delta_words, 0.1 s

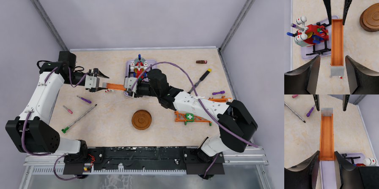R -91 639 398, -93 25 28, 14 -45 88, 29. L -187 609 409, 89 44 11, -12 48 -87, 49. Camera 855, -2 87 49, 100 2 0

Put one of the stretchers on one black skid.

R left 1 up 5 away 1 tipaway 1 tipleft 1 close 29 L up 1 near 8 tipnear 1 cw 2 tipright 1
